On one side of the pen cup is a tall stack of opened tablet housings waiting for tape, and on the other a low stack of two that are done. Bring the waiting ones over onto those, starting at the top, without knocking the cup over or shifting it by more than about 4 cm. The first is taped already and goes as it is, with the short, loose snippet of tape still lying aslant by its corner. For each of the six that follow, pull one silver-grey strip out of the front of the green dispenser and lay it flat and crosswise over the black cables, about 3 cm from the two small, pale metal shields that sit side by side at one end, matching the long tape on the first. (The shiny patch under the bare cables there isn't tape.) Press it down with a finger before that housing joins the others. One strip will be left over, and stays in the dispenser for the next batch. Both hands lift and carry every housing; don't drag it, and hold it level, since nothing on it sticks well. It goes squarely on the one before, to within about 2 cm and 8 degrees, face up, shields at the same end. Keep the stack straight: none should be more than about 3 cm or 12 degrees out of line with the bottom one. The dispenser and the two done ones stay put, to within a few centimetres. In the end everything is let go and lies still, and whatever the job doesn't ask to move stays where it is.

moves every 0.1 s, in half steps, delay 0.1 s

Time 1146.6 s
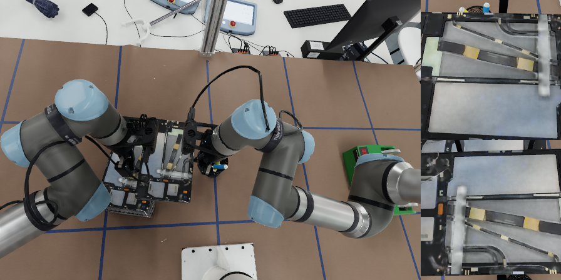C567 R519684303475597500507501600000 L477686305525597498495499400088

R440502483 L460506494498506498500
R442502483 L462506494496506498500
R442502483498502504500 L462506492496504498500
R442502483 L462508492496504498500
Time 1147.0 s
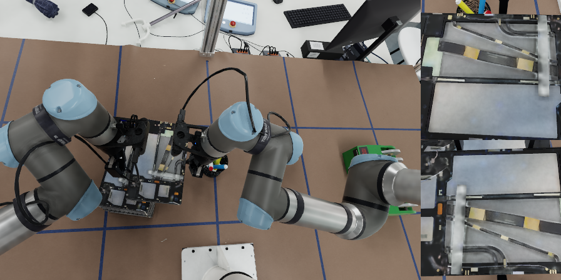C567 R513686302476597500508502600000 L472687304525597496493498400088

R440504483498502504500 L462508492
R440504483 L462508492498504498500
R440504483498502504500 L462508494498506496500
R440504483 L462508494498506496500
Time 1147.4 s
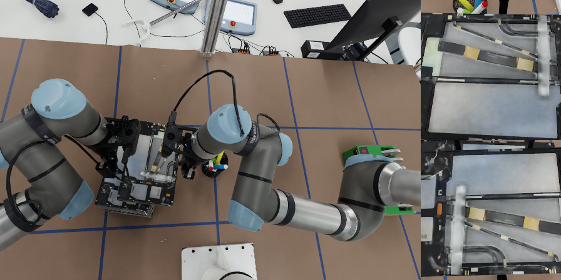C567 R508687301476597500510503599000 L466689304524597495492496400088

R440502483496502504500 L462508494498506496500
R442504483 L464510492498506498500
R442506483 L464512492
R442508485498502504500 L464514492
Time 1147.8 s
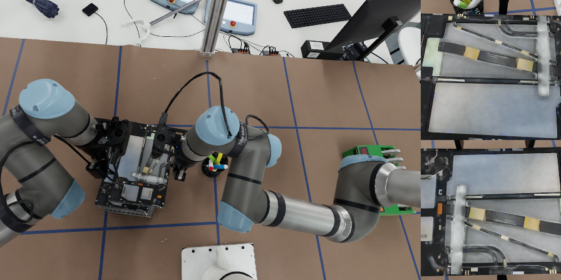C567 R502689300476597499511504599000 L461691303525597493490496401088

R442510485 L464516492
R442510485 L464516492
R442510485 L466518492500504496500
R446508485 L468516492
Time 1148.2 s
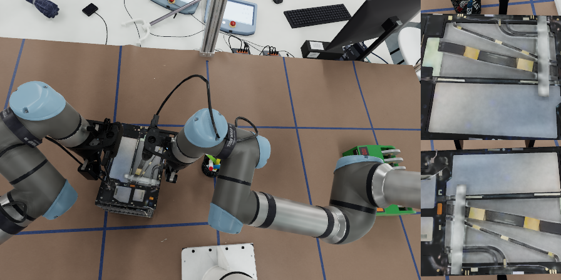C567 R496692299476597499512505599000 L455693302524597493489495401088

R458510488 L478518494
R468514490 L488520496
R478512492 L496518496
R484512492 L500516498
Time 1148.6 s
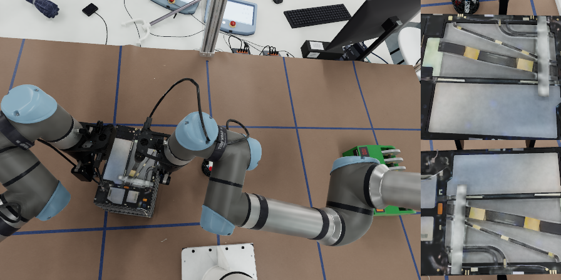C567 R493694298476597499512505599000 L452696302525597493489496401088

R490508492 L500514496
R494506492 L500512498
R500506492 L496510498
R506506492 L492510500
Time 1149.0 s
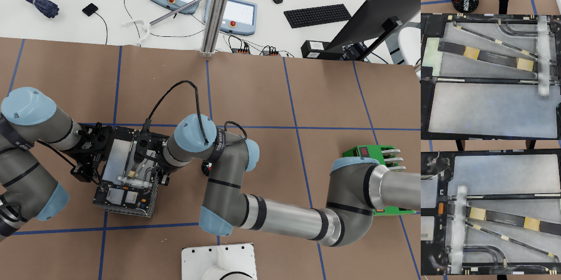C567 R492696298475597499512504599000 L451698302525597493488496401088

R512504492 L486506500
R516502492 L482504500
R518494492 L480494502
R518486492 L480484502
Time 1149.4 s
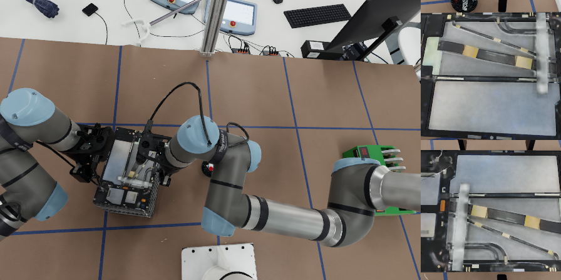C567 R494696298474597499512504599000 L450699302526596493487496401088

R516460492502502500500 L480458504
R514438492504502500500 L482434504504500500500
R512410494508502500540 L486406502508500500500
R510390496510502500540 L490386502510500500500
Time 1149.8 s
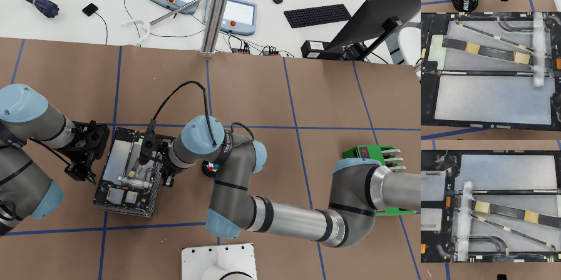C567 R496692297474597499512504599000 L448695302526596493487496401088

R504364498508500500540 L492364500508500500500
R502348498506500500540 L494350500
R500378500504500500540 L496380500
R500412500502500502540 L498414498
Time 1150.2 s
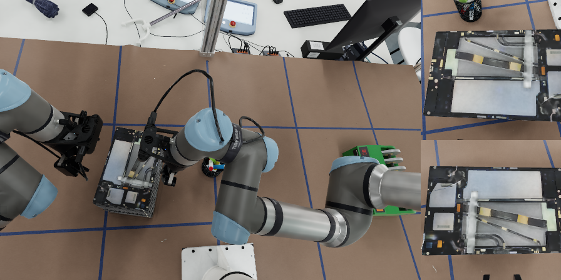C567 R496676297475597503513500599040 L447678303526597496487500401088

R500448498500500502540 L498450498
R500472498500500502540 L498474498
R498484498500500500534 L498486500
R498490498500500500519 L500492500
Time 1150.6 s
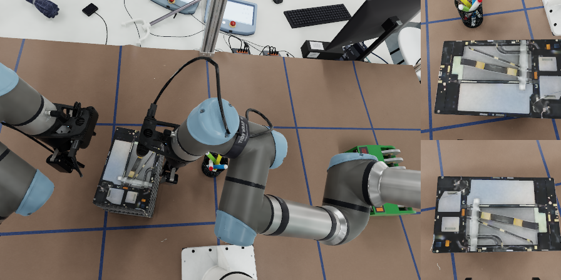C567 R497670297474597503513500599073 L447672303526597497487500401088

R498492498500500500508 L500496500
R498496500500500500507
hold
hold
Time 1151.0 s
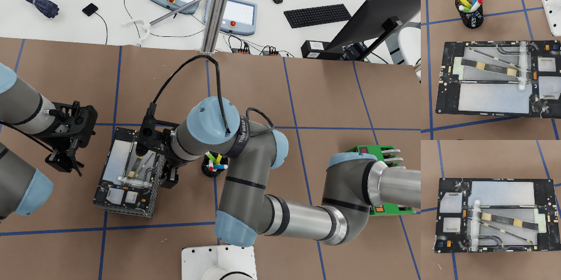C567 R496669296474597503513500599087 L447671303526597497487500401088

hold
hold
hold
hold
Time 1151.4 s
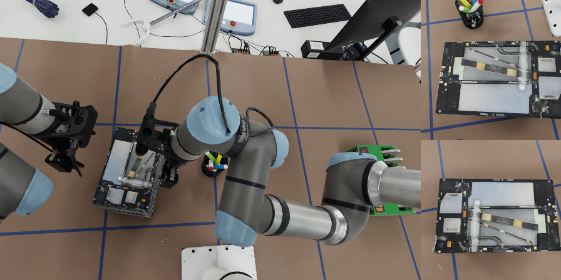C567 R496669296474597503513500599087 L447671303526597497487500401088

hold
hold
hold
hold
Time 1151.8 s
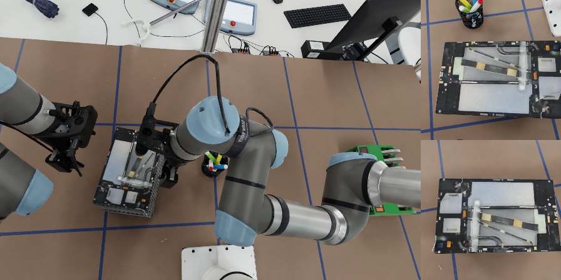C567 R496669296474597503513500599087 L447671303526597497487500401088

hold
hold
hold
hold
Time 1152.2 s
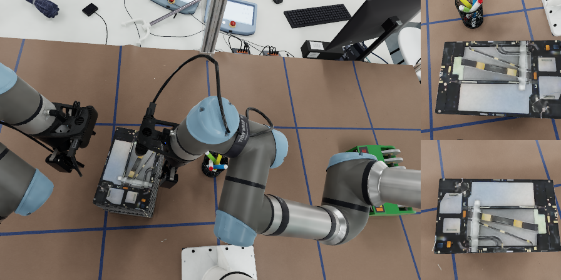C567 R496669297474597503513500599087 L447671303526597497487500401088

done
